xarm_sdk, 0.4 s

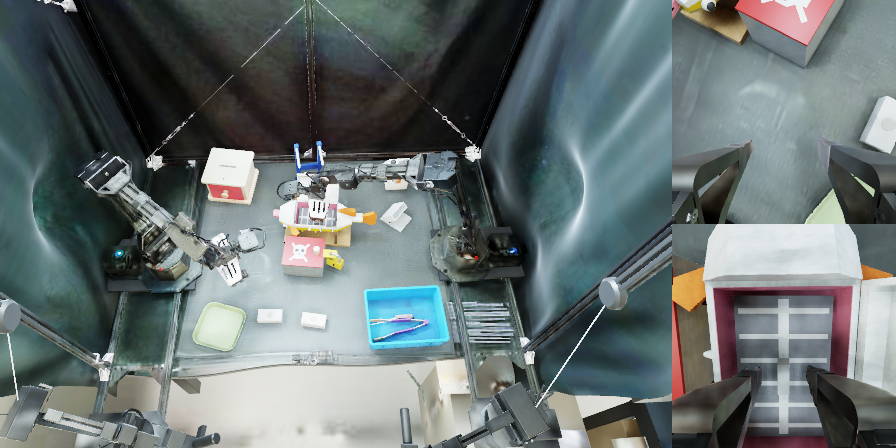R 125 -1 86, 2 17 -98, 99 -11 0, 33. L -68 221 116, 25 -36 -90, -91 -40 -9, 56. Camera -690 -14 1340, 53 -3 -85, -4 -100 1
right.set_servo_cartesian([124.9, -0.6, 86.2, -179.8, -10.1, 83.7])
right.set_gripper_position(457)
left.set_servo_cartesian([-68.3, 221.2, 115.7, -174.1, -25.2, -68.8])
left.set_gripper_position(774)

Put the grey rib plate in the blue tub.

right.set_gripper_position(443)
left.set_servo_cartesian([-117.6, 206.5, 106.7, -176.6, -21.3, -79.7])
left.set_gripper_position(781)
